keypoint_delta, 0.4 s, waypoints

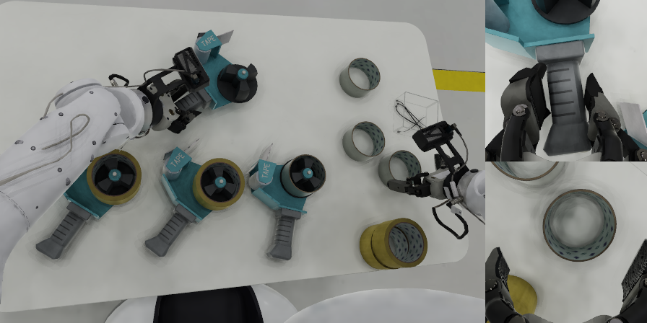R 562 780 209, -16 90 40, 92 -1 39, 118. L 89 789 323, 65 64 42, 53 2 -85, 36. Camera 848, 23 94 26, 97 -24 0

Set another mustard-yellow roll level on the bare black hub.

R472425429510513461519515465 L499535499481501530519503469
